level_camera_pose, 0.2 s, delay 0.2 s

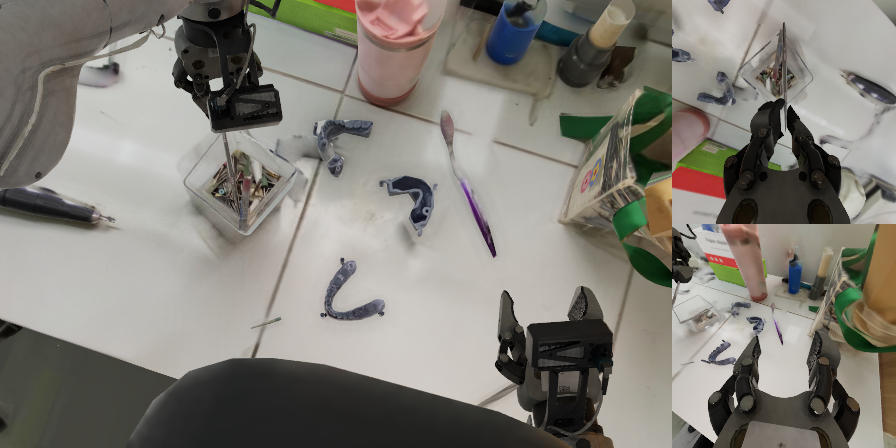R 207 840 91, -6 31 95, 100 0 6, 69. L -128 885 297, -2 87 -49, -97 -14 -21, 3. Camera 1004, 0 98 19, 100 0 0
R552710273494531595600500506069 L468721324498587451403486479003

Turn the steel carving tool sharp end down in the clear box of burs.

R539711276481533592598500520053 L466721322507585448408486464000
